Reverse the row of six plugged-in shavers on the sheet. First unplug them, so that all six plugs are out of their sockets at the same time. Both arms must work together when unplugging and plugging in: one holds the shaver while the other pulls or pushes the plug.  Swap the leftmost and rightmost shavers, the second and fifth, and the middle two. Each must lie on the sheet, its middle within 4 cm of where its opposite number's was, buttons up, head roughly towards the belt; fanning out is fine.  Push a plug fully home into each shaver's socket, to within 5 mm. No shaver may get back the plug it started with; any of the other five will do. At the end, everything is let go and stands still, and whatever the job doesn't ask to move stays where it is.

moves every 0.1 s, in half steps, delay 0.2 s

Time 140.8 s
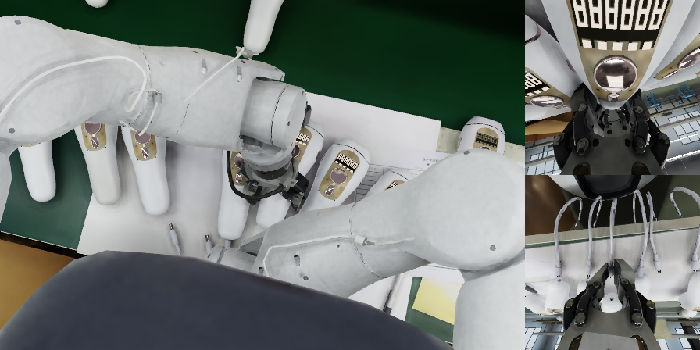C581 R497743252504599512406500533009e551626259 L507735275513594468593477470054e446618286

hold
R500490500
R500480500
R499466504495500503492
R499458506491500504492
R500460510493500504492
R499466506492500502492
R499480504
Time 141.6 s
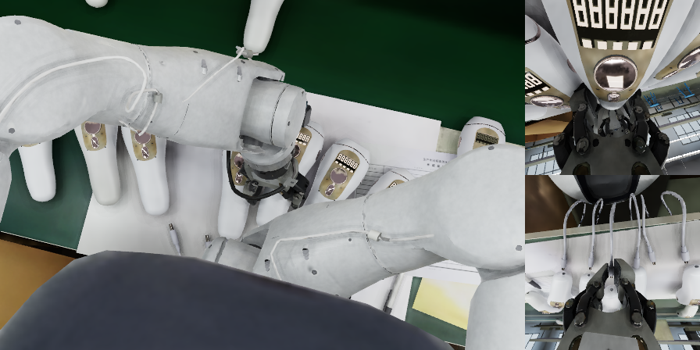C581 R496736251502600505406500533009e554622260 L507735275513594468593477470054e446618286

R499492506e496484501
hold
hold
hold
hold
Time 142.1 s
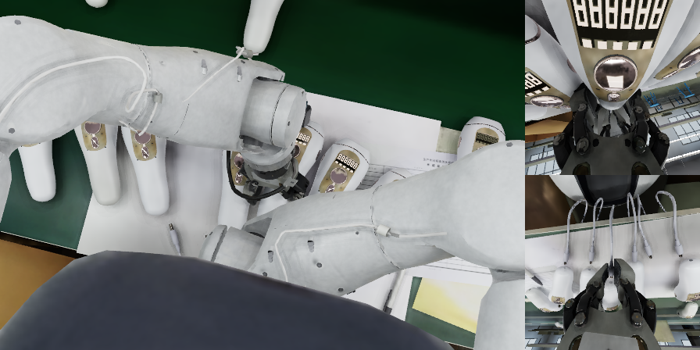C581 R496734252501600503406500534009e555619260 L507735275513594468593477470054e446618286

R503494505
R504490509500502500492
R505492511
R505496511
R504498507e492482500
R501498506e490484500
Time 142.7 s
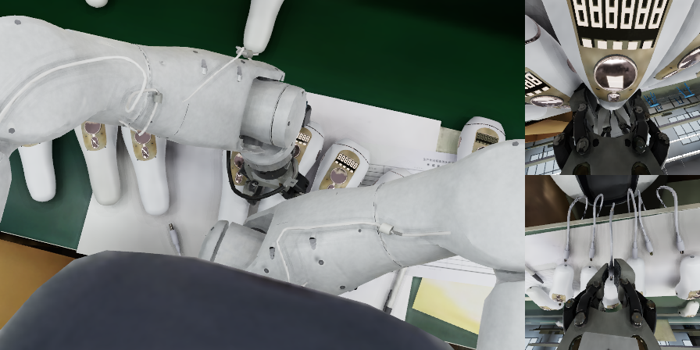C581 R497733253501600503406500534009e555617260 L507735275513594468593477470054e446618286

R503500503
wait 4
R501500504
R501500506
R501502506
R503502505
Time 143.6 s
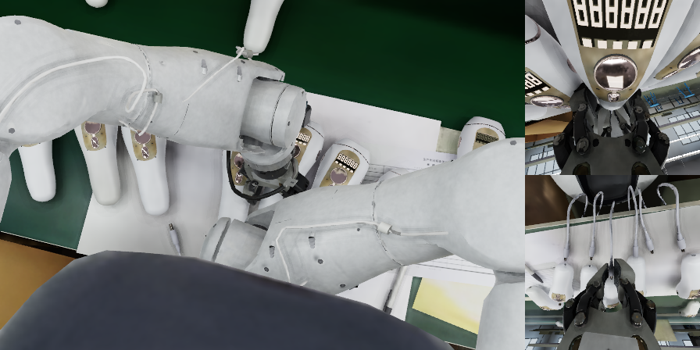C581 R497733254501600504406500534009e554615260 L507735275513594468593477470054e446618286

R503502503e490488500
R501502504e488486501
R503500503
R502500501
R502500501
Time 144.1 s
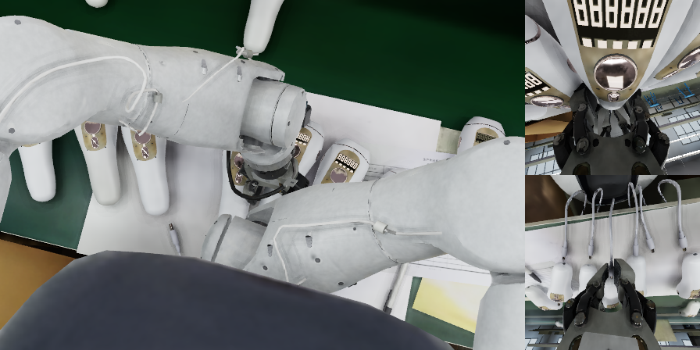C581 R498733255501600504406500534009e553614260 L507735275513594468593477470054e446618286

hold
R501500504
R501500504
R501500504
hold
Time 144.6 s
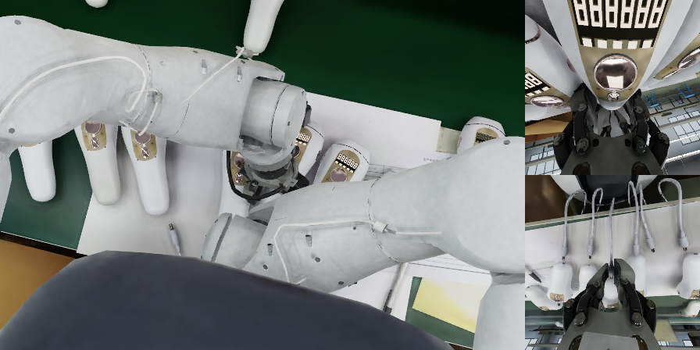C581 R498733255501600503406500534009e553614260 L507735275513594468593477470054e446618286

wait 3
R503500503
R503500503
R503500503
R500500502
R503500503
R503498505
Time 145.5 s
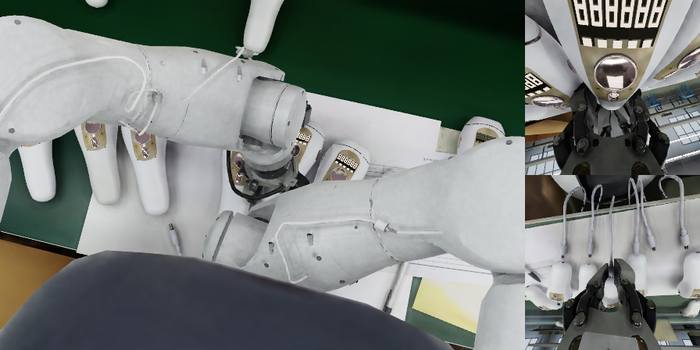C581 R498733256501600504406500534009e553614260 L507735276513594468593477470054e446618286

R504498507
R503498512
R503500514e494488499
R506500515e494488499
R505500511
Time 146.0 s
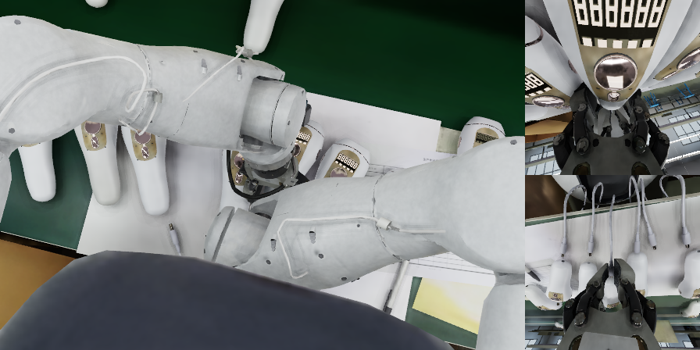C581 R498733257501600502406500534009e553613260 L507735276513594468593477470054e446618286

R502500510
R501500504
R501500504
R501500504
R501500504
R501500504
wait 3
R500500500
R500500498
R500500498500500500516
R500500498500500500516
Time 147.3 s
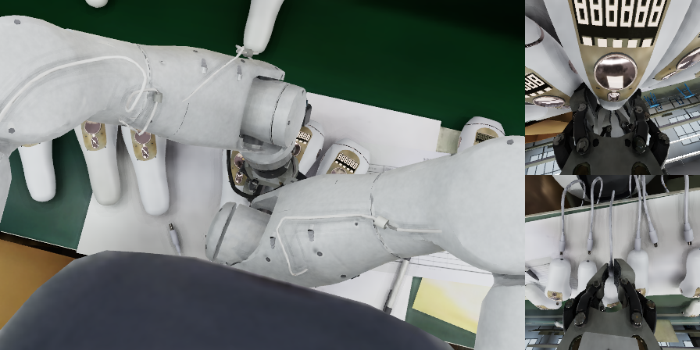C581 R499733258501600503406500534009e552612260 L507735276513594468593477470054e446618286

R499500496500500502513
R498502490
R499502488 L501500506
R499502488 L501500506
R498500492 L501500504
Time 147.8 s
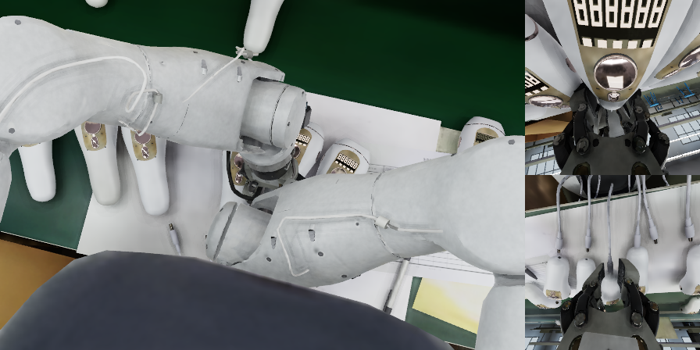C581 R499733259501600505406499535023e553612260 L507735275513594468593477470054e446618286

R499500494
hold
R501484498
R504468501
R527462500502492501500
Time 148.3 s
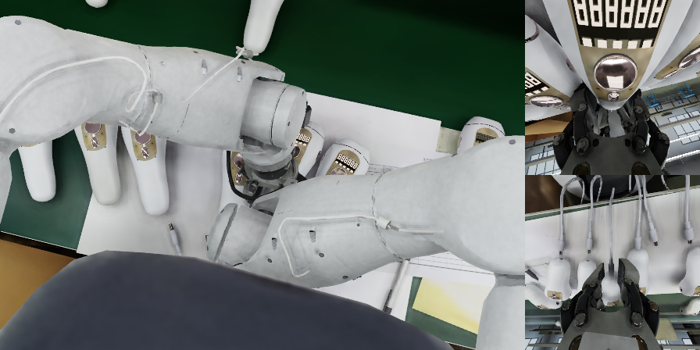C581 R499732258501600503406500534023e555610259 L507735275513594468593477470054e446618286

R550466494505488503500
R567482486507488503500 L498504499505500503490
R573496485507486503500 L495506495510500508490
R574502481505486503500 L497506486511500510490
R574502483505488503500 L497508486515500511490
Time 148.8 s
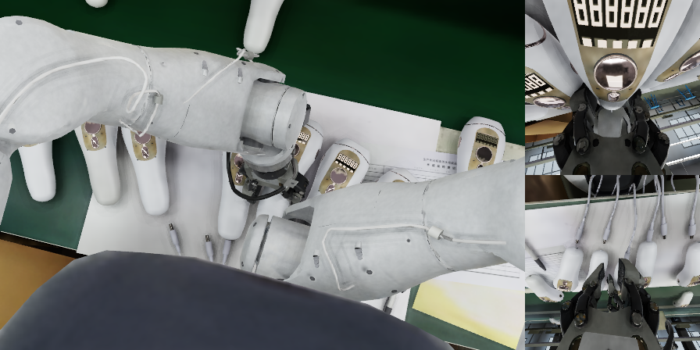C581 R512726256497600508403495523023e565603256 L506736275510596473594482470054e447618286

R574502483505486503500 L496510484519500512490
R576502482505486503500 L495510481520502514490
R576502482505488503500 L498508482513502511490
R578504482505488503500 L501510485510500506490
R578504482506488501500 L499512488509500504490
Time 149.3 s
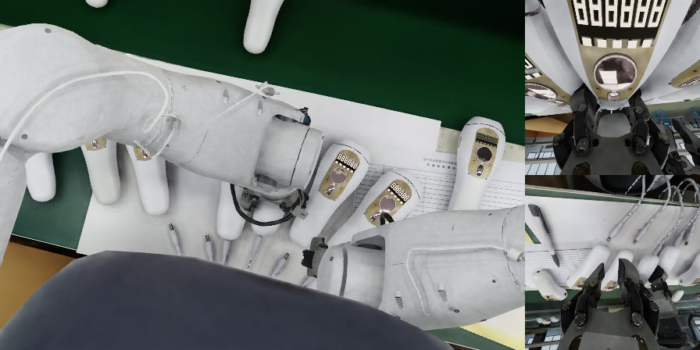C581 R530727251491599513401490510023e577598250 L505739273499599488595497469054e451618284

R576502482506488501500 L499510488
R574502483505486503500e539480466 L502508491e521494493
R578502484505486503500e537482467 L501508498e521490493
R578496484504490501500 L499504504502500501514
R576488482504490501500 L499500504500500502505
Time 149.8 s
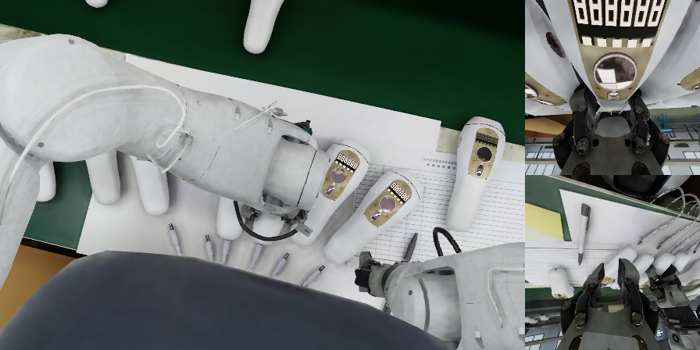C581 R548728247486598516401486496023e585592242 L505741271498600490595499468055e454619283

R561486488504492501500
R551476490
R541464492502498500500
R526476498 L498480500
R511492504 L500460500
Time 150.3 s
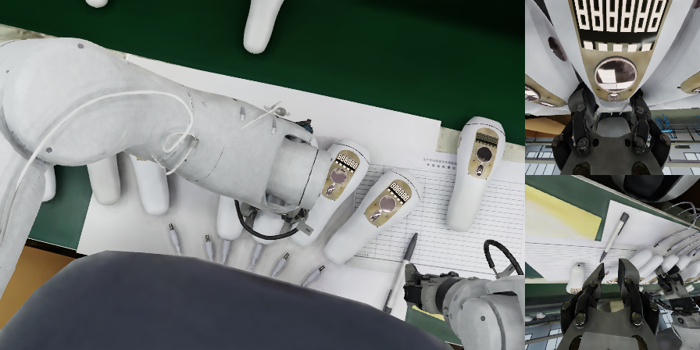C581 R560723244484597518402485490023e589586237 L505741272497599490595500469059e455616283

L510442500500502500500e502448500
L518434498500504498500e509442496
L538456497500512500500
L550480492498516500500
L550492492500514500500
